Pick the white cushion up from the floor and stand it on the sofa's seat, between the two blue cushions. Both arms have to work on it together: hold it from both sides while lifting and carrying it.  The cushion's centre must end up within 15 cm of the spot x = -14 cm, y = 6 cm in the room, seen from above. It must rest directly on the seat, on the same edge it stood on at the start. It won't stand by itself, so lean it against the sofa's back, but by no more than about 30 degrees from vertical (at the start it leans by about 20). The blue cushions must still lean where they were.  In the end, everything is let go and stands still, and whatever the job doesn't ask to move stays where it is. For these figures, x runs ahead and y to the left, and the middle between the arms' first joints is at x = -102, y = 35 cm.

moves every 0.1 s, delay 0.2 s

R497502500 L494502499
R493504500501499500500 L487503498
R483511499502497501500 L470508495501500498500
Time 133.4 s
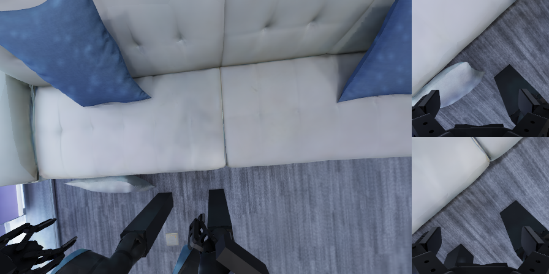C593 R502586185498600498582501442085 L381588174501600496580497441085

R474517498503495502500 L455513492
R460527496504492503500 L433520487502500495500
R449535494506489504500 L416526483503500494500
R439543491508486505500 L403532480504500492500
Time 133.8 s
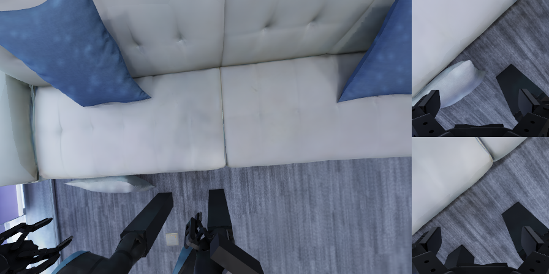C593 R499588185497600500583502444085 L375589173502600497580497441085

R432549488510483506500 L395537478505500490500
R427555485511481507500 L391541476506500489500
R424559483513479508500 L389544474506499488500
R422563480514476508500 L389547473507499486500
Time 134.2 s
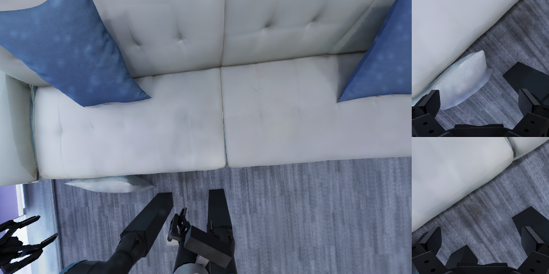C593 R485597184493600506588509454085 L354595170508600501580494440085

R420565478515474509500 L390550472508499485500
R418569476516473509500 L391553473508499484500
R417572474517471510500 L393555473509499484500
R415575471518470510500 L395559474510499483500
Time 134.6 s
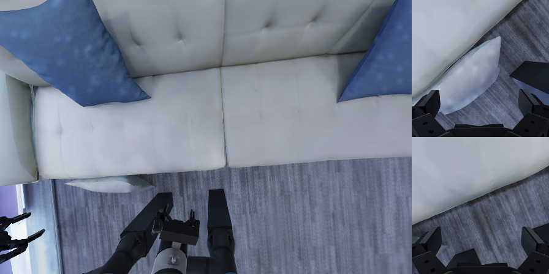C593 R467611180485598516594519473085 L327606164519598506579488440085

R415578469518469510500 L396562474510500483500
R414580467518469511500 L400566475510500482500
R414582465518468511500 L403570475510500482500
R415584464518469511500 L408574476510499482500
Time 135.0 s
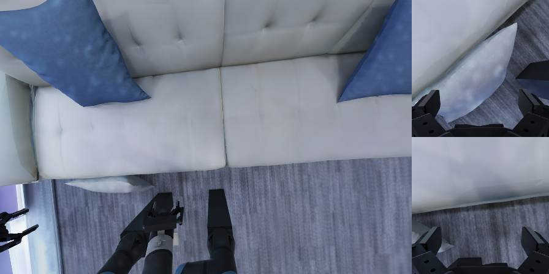C593 R446628176472593525596529500085 L302619159533594513577482439085

R415586463518469510500 L412578477510499482500
R414590462518469510500 L418583479510499483500
R413594461518469510500 L423587480509499483500
R412599460518470510500 L430593482508499484500
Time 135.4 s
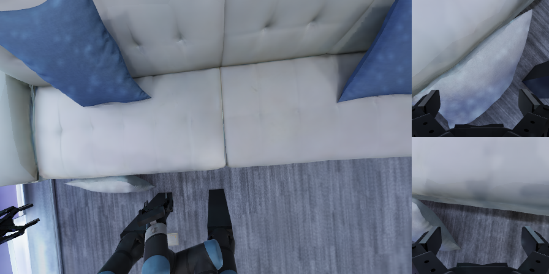C593 R427646170458586530590535527085 L279636153546586521574476438085

R413602461517471510500 L435598484508499485500
R417603462515474509500 L443605487507499487500
R423601464513478507500 L450610489506499488500
R431594469510484505500 L460610492505500491500
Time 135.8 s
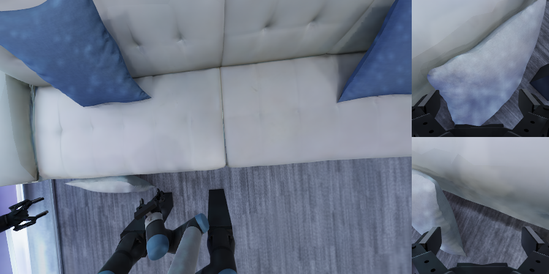C593 R409665164446578530579536550085 L263654150555579526572471436085

R438588474507489503500 L468609494503500493500
R449575479504493502500 L478598496502500496500
R458564484502496501500 L485587498501500497500
R470548488 L491568499
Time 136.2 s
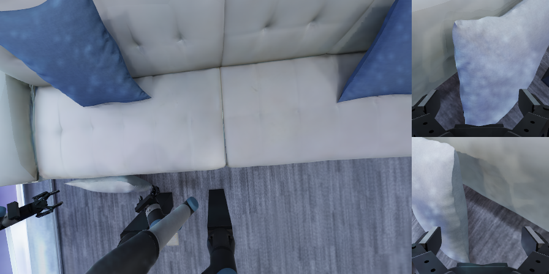C593 R388690156436571528566534567085 L250683148562572531569468435085

R479535491 L495552499
R487523494 L498534499
R493514496 L500521499
R497509497 L501512499
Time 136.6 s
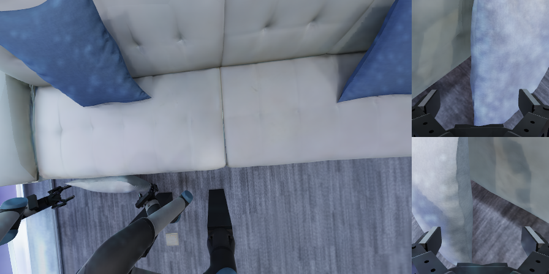C593 R380702153434570527564534569085 L247699148563571531568467435085

R500506497 L501507499
R501504497 L501504499
R502503497
R501503498
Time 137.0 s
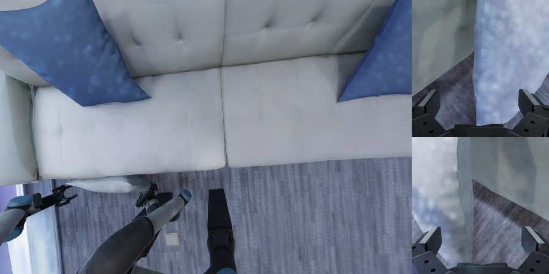C593 R378705153434570527564534569085 L247704147564571531568467435085

R501502499
L500498500
L500498500
L500498500
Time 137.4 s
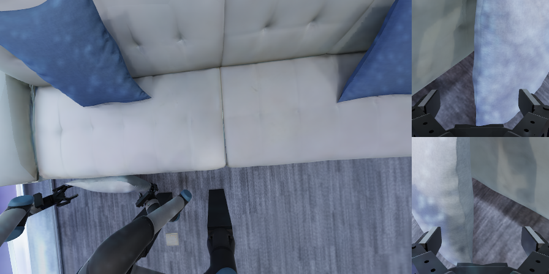C593 R378705152434571527564534569085 L247705147564570531568467435085

hold
hold
hold
hold
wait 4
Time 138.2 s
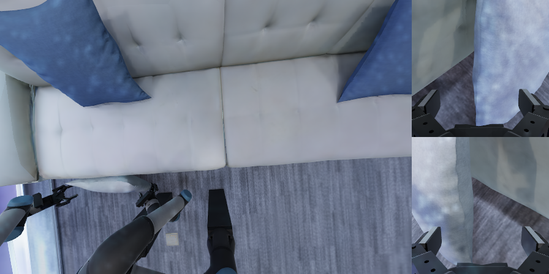C593 R378706152435571527564534569085 L247704147564570531568467435085

hold
R496502498 L504504499
R492505497 L507507499
R482513493 L517516498
R472520490 L525524498
R464527487500498500500 L533531498
R459531486 L538536498
R459531488 L538537500
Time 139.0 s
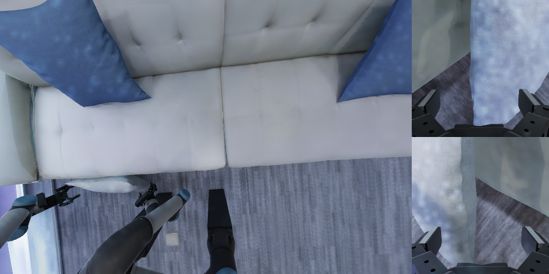C593 R375708151434571527564534569085 L250707147564570531568467435085

R461531490 L537537501
R469527496499499500483 L530532505500499500483
R476523502499499500483 L524528509500499499483
R484517505499499500472 L517521511500499499472
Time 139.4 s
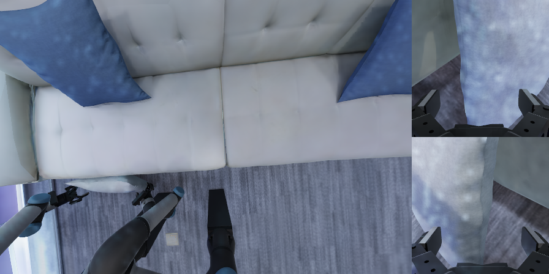C593 R365715149434571526563534570085 L258715146563571531569467435085

R490513507500499500472 L511515511500500499472
R495507505500500500475 L507509509500500499473
R497504504500500500480 L505505506500500500480
R499502503500500500460 L503504504500500500460
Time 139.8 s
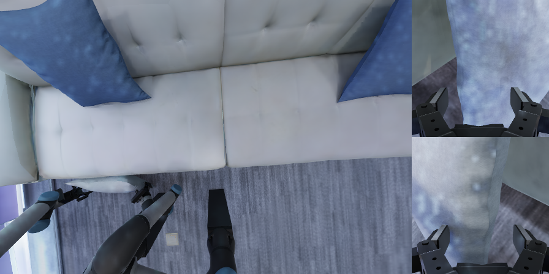C593 R361719149434571525563534570063 L262720148563571532569467435064

R499501502500500500460 L503503502500500500460
R500501501500500500460 L502503502500500500460
R500501501500500500460 L503503501500500499460
R502499500500500500460 L502502501500500499460
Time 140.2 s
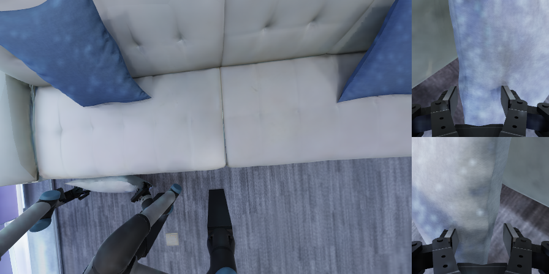C593 R361720150434571525563534570044 L262720149563571532569468435045

R501499500500500500461 L503502501500500499460
R501499500500500500461 L503503500500500499460
L502503500
L502503500
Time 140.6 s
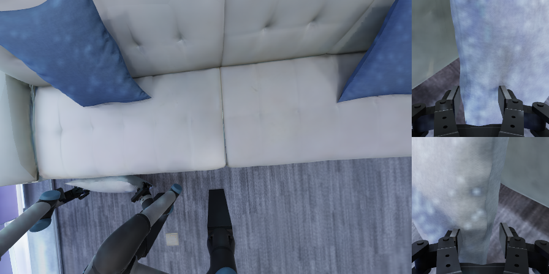C593 R361719150434571525563534570039 L263720150563571532569468435041

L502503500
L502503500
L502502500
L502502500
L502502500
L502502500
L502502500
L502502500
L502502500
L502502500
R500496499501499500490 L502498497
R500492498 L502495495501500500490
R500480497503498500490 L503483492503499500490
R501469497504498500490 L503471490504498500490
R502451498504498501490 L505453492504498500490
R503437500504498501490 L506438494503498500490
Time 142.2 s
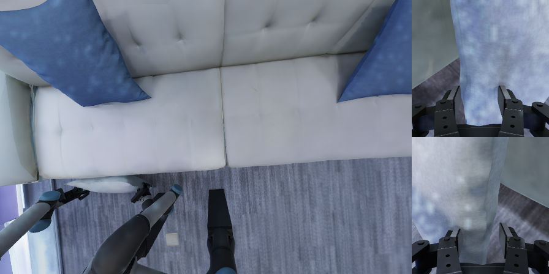C593 R362718150434571525562533571038 L263719149563570533569468435041

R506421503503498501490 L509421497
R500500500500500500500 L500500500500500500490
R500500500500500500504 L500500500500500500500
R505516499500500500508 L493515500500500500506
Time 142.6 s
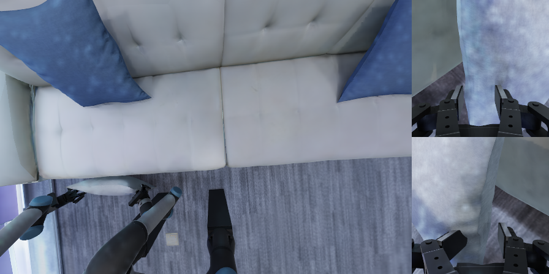C593 R364709150435571526562531572034 L262709148561570536571472435032

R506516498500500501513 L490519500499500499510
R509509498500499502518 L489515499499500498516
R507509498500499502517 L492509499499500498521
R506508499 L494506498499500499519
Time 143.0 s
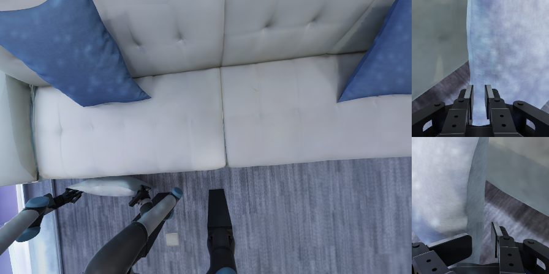C593 R366710150435572526563530571031 L260708148560571537571473435015

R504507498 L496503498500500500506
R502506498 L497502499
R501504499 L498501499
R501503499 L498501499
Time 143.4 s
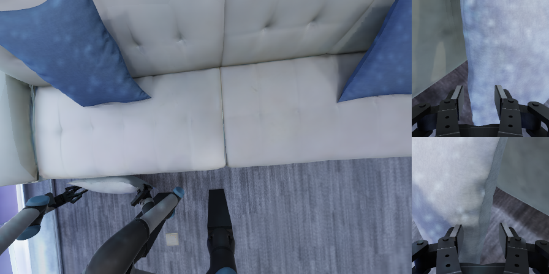C593 R367711150434571526562531572040 L258710148561570537571472435035

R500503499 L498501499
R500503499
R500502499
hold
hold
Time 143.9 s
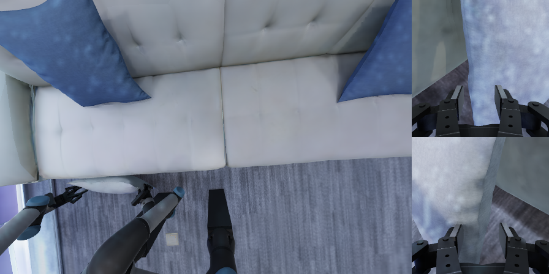C593 R367712150434571526562531572040 L258710148561570537571472435035

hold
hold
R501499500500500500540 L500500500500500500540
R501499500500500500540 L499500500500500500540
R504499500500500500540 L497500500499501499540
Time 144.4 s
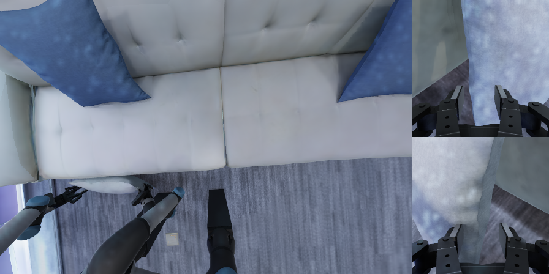C593 R367712150434571526562531572040 L258710148561570537571472435035

R507499500500500500540 L494500501499501499540
R516497499499501500533 L487500500498502499540
R525494498498501501519 L480499499497503499526
R533487497496502501506 L477499497495504498512
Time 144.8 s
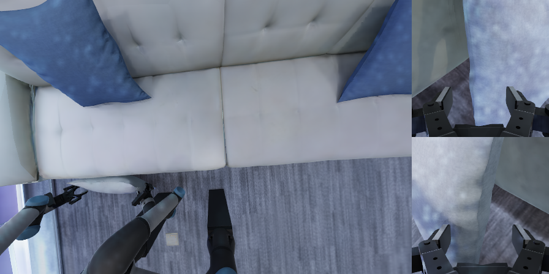C593 R368712150434571526562531572073 L257710148561570536571472435066

R538481495495502502505 L476498495494505498510
R534479495496502501500 L481498495495504498500
R528479496497502501500 L486498495496503498500
R518484497 L492499496497502499500
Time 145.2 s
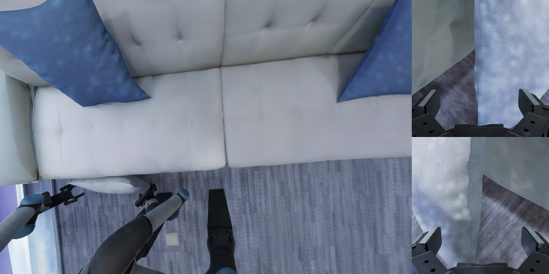C593 R375710149434571525562534570085 L252710147563571532568469434085

R511489499 L496500497
R506493500 L498500498
R503495501
R501497502
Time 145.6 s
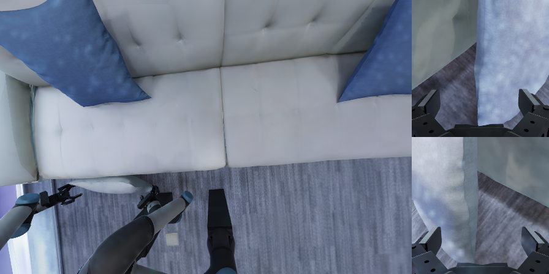C593 R380706148434571524563535569085 L249710146564571529567466434085

R500497502
R500498502
R500498501
hold
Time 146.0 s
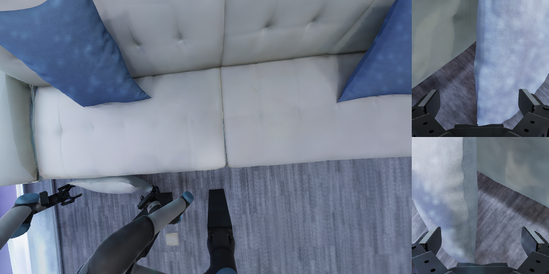C593 R381706148434571524563536569085 L249710146565571528566466434085

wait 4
R496504499 L504502500
R492507497 L508504500
R482514494 L518510499
R473522491 L527514499
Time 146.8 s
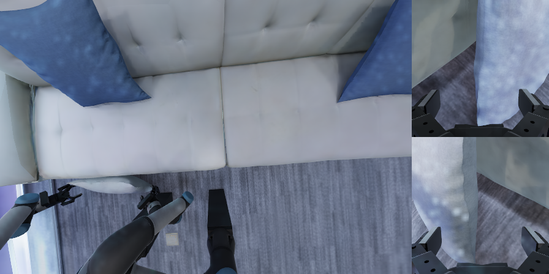C593 R381705148434571524563536569085 L249710146565571528567466434085

R465529489 L534518500
R460533487 L539520500
R461534489 L539521502
R463533491500499499500 L537520503
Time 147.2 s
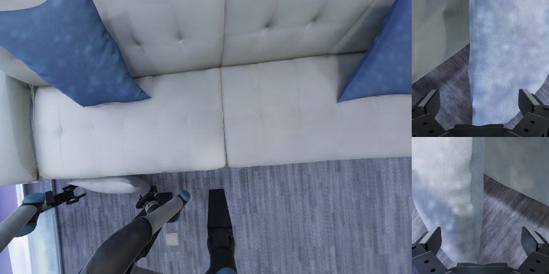C593 R375709147433570525563536569085 L255714145565571528567465434085

R470529497500499499483 L530518507501500500483
R477526502500499499483 L523515511501500500483
R485520505500499500472 L515511512501500500472
R492515507500499500472 L510509512500500500472
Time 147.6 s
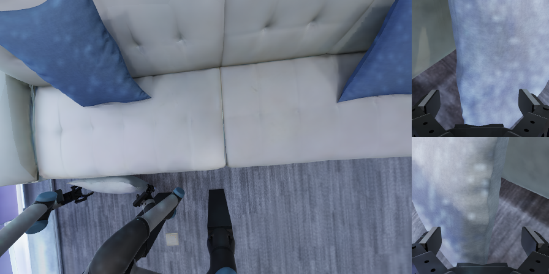C593 R366716145433571524563536569085 L263719146565571528567466434085

R496510505500499500475 L506504509500500500473
R499506503500499499480 L504501506500500500480
R500504501499500499460 L503500504500500500460
R501503500499500499460 L502500502500500500460
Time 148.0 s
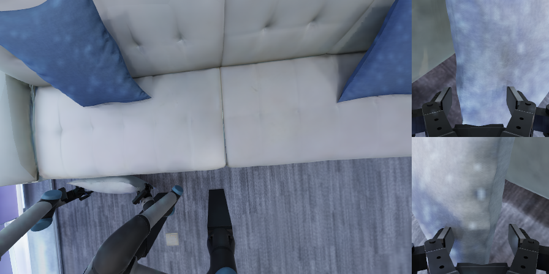C593 R363719147433570524563536569058 L266721148564571529567466434059

R501503500499500499460 L503499502500501499460
R500502499500500500460 L503499501500501499460
R502499499500500500460 L504499501500501499460
R501500499500499500460 L504500501500501499460
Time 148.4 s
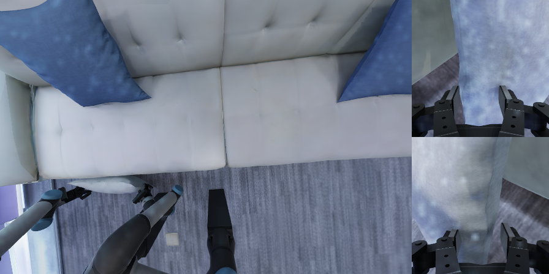C593 R363720147434571524563536569041 L265721149564571529567467434042

R501500499500499500460 L504500501500500499460
L504500501
L504500500
L504500500
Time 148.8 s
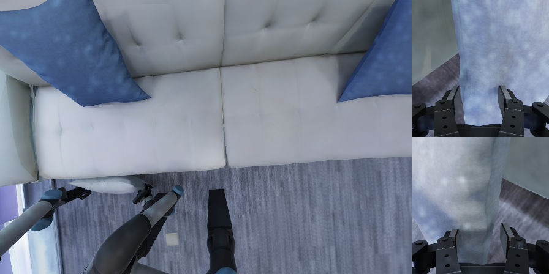C593 R364719147433571524563536569041 L265721149564571529567467434041

L503500500
L503500500
L503500500
L503500500
L503500500
L503500500
L503500500
L503500500
L503500500
R500499499 L503499498
R500497499 L503497497
R500492499502498500490 L504492494501499499490
R500487499503498500490 L504486492502498499490
R500478500503497500490 L504477491503498500490
R500470501503497500490 L504470491503497500490
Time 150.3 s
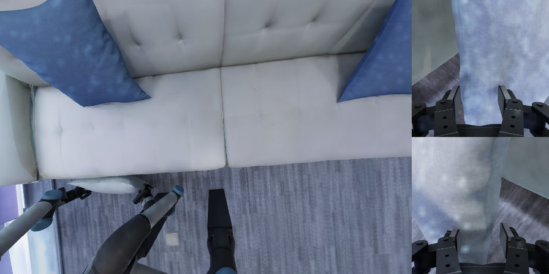C593 R364719147433571524563536569040 L266721149564571529567466434041

R501461502503497500490 L504460493502498500490
R502453504502497500490 L505453495502498500490
R503444505 L507444498
R505438506 L508437500
